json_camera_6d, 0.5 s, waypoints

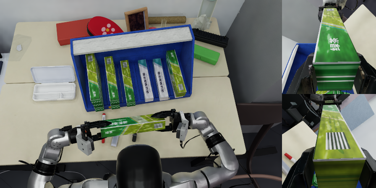R 47 100 816, -99 6 -10, -1 -88 -47, 46. L -110 118 785, 95 -16 27, 2 88 47, 36. Camera 1035, 1 -40 -91
{"right": {"position": [0.047, 0.100, 0.816], "rotation": [0.122, 0.469, -0.875, -0.008, -0.881, -0.473], "gripper": 0.046}, "left": {"position": [-0.110, 0.118, 0.785], "rotation": [0.317, 0.445, -0.837, 0.016, 0.880, 0.474], "gripper": 0.036}}

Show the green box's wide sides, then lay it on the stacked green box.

{"right": {"position": [0.045, 0.102, 0.817], "rotation": [0.115, 0.465, -0.878, -0.014, -0.883, -0.470], "gripper": 0.024}, "left": {"position": [-0.109, 0.118, 0.787], "rotation": [0.324, 0.443, -0.836, 0.021, 0.880, 0.475], "gripper": 0.060}}
